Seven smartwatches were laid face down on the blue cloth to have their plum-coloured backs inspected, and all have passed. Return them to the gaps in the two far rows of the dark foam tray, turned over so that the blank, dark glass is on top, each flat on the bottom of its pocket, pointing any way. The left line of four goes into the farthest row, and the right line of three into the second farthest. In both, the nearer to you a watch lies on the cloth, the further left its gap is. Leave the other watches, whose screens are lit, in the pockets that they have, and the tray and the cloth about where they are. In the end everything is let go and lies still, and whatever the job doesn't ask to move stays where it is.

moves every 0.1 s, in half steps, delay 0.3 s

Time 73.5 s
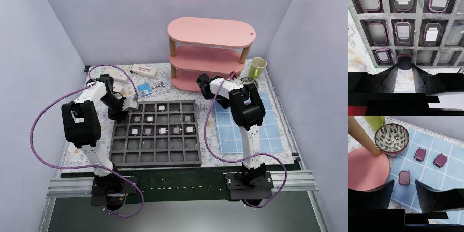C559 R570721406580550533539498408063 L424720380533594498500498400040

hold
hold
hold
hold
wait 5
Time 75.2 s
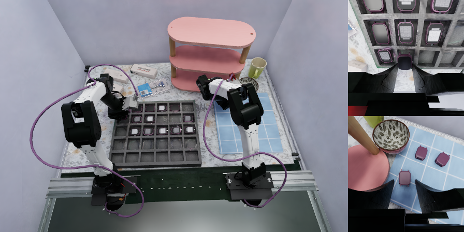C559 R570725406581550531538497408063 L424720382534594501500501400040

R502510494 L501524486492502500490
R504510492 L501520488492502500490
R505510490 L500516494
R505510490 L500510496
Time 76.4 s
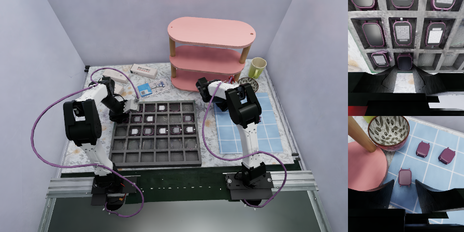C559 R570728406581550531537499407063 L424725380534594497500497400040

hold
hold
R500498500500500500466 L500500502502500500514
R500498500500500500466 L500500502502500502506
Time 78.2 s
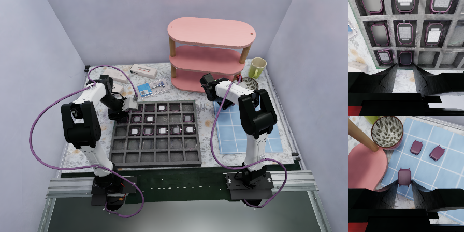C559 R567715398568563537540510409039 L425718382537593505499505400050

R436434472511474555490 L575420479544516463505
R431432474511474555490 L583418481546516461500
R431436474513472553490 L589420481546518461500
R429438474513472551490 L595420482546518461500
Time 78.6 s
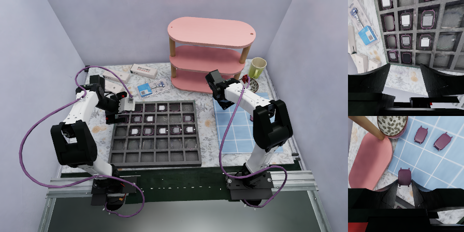C559 R559707393547576545544524414039 L430705377549584521497525403090

R443452482510476541490 L581436491536516466500
R441450484512476539490 L581440489534514466500
R437448486514476541490 L583440489532514466500
R445454487512478535490 L575450489528512470500
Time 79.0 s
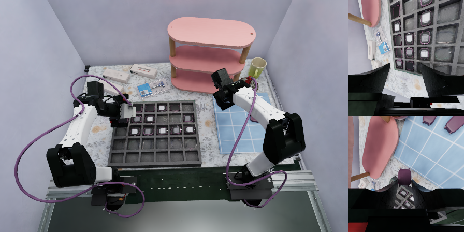C559 R551700387524582551545537419039 L441697372563570533496545411090

R439444484516476539490 L583440487530516468500
R433440486518474541490 L585436489534516464500
R439448488516476537490 L575446491528514470500
R435444486518474541490 L579444487530516466500
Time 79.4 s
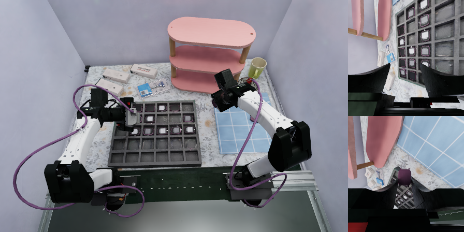C559 R545696384507584554545545423039 L451692369573557537497557418090

R429440488519472543490 L583436491534516464500
R436446490518476539490 L572446494530514470500
R431440488522474541490 L579438493532516468500
R427434487523472546490 L580426497536516464500
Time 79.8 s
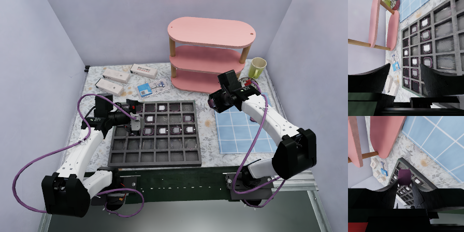C559 R539692380491583556543554428039 L462689366582543537499567426090

R436442490520476539490 L566434498530514470500
R431436488521472543490 L566430498532514468500
R425432487523470548490 L568420502536514464500
R417432481525466552490 L576424501538518462500
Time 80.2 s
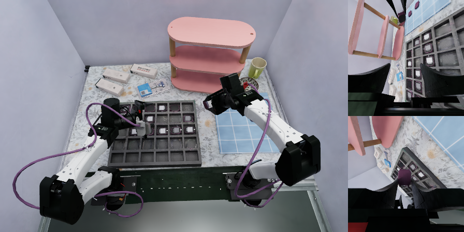C559 R532689377474578556541562433039 L473686364590528533501575434090

R413428477527462556490 L576430501536520462500
R415424481529460558490 L566426508538518462500
R417422481531460558490 L558420510540518462500
R417424479531460558490 L548428507538518464500
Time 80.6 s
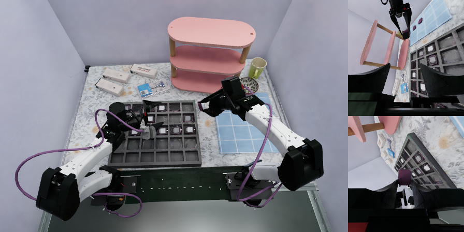C559 R525687374457571555537570439039 L483682362595513527505582442090

R417422475533458556490 L540434506536518466500
R435424480531466546490 L546444509530512474500
R455428489528476534490 L551450511523508479500
R470436498523484523490 L546450509517504485500
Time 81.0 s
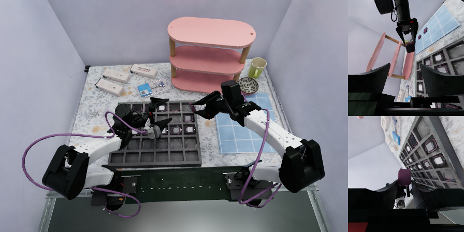C559 R516686371436558551529579446039 L492679365598498519511587452090

R480448499519488517490 L541448519515500487500
R482456497515488513490 L534448528515494487500
R484460495515490513490 L534456530513494489500
R486464497513490511490 L524462528511492489500
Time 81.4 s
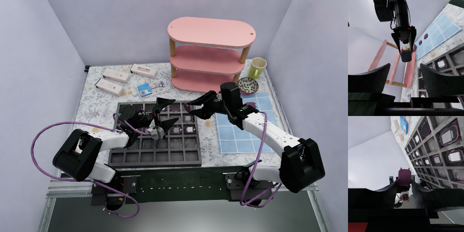C559 R511682370426547549523585453039 L498680364599493511512589455090

R490470499511494509490 L518462525511492489500
R494480500508496504490 L517462523511492489500
R498488502 L519464523511494489500
R500494502 L521468523511494491500
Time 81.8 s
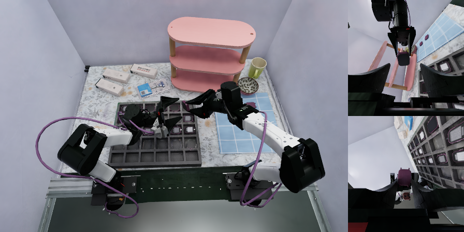C559 R509679369423542548521588457039 L502680366599492511512589456090

R502496502 L521466523511494491500
R502496502 L519464521511494489500
R502496502 L517458519513494489500
L513456519513492489500
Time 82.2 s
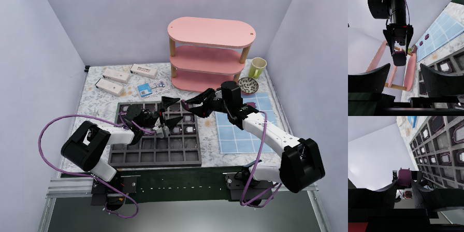C559 R508677369421539547520589459039 L503682367599492511512589456090

L511454519513492489500
L509452519513494489500
L509454517513494491500
L507460514510494493500
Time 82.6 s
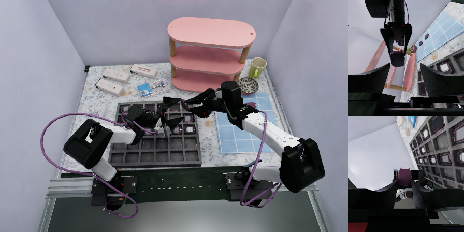C559 R508677369421539547520589460039 L504683367599492511512589456090

L505476508504496494500
L502490504
L500496502
hold
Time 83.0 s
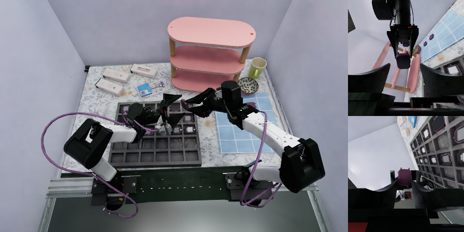C559 R508676369421539548520589460039 L505678369598488513516590460090

hold
hold
hold
hold
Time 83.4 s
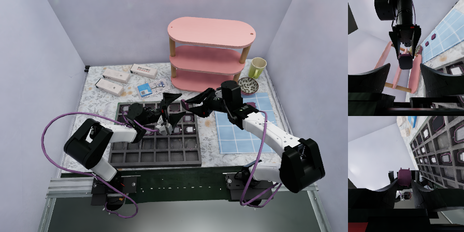C559 R508677369421539547520589459039 L505677370598486514518591462090

L500502500498500502460
L500502500498500502460
L500504500498500502460
L500504498498500502476
L500504498498500502480
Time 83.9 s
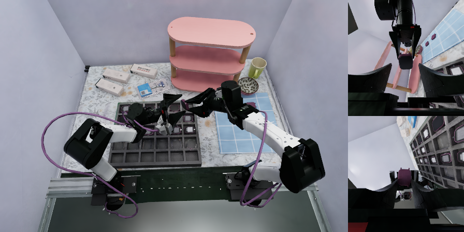C559 R508676369421539547520589459039 L505676370598486513518591462067

R500504498 L498500500500500500488
R500504498 L498502500500500500489
R500504498 L498502500500500500489
R500504500500500500526
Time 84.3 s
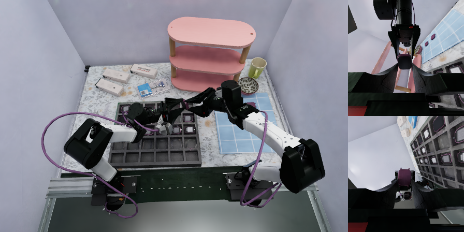C559 R508676369421539548520589460039 L506677370598487513518590461041

R500504500500500500526
R500504500500500500522
hold
R500504498
hold
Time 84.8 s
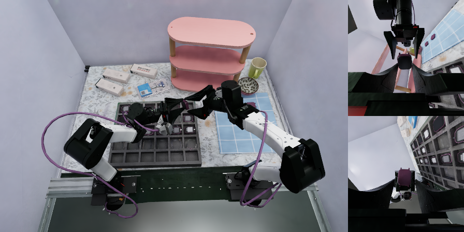C559 R508676369421539548520589460063 L506677370598487513518590461041

hold
R523506509494506496500 L482502495494498506490
R547510517491512491500 L467506488485496511490
R567516522483522483500 L463510490473490518490
R579518523475530478500 L462516494466488526490
R583520519470534474500 L474536504456486533490
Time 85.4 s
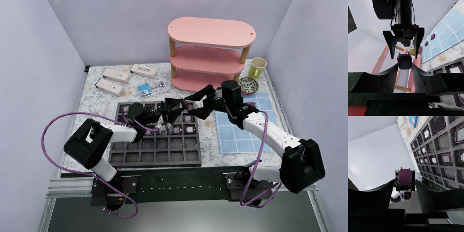C559 R509676369422539548520589460064 L505677370598488514517590460041

R589522517468538470500 L483556521450482539490
R599534516466540468500 L490558535451480541490
R603542512464540468500 L492556540453480541490
R580538505469528476500 L492546526466484532490
